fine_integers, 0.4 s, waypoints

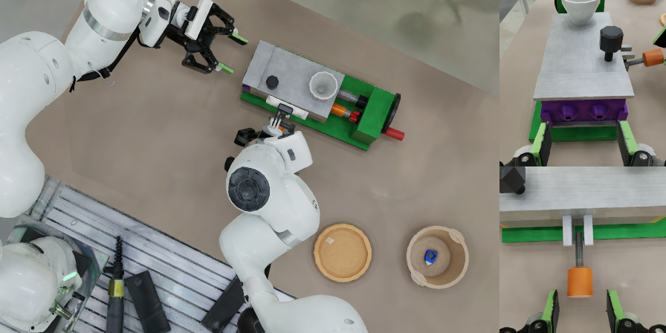R 476 54 83, 43 2 -90, 4 -100 0, 46. L 599 201 96, 3 -90 -43, -100 -4 1, 64. Camera 275 16 1325, 10 5 -99, 44 -90 0
47593,5392,8309,-30585,-672,-6845,4620,59880,20149,9623,15665,-14887,9824,6365

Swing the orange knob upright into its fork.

48239,5526,7212,-30567,-681,-6836,4195,59891,20157,9633,15662,-14886,9818,6420
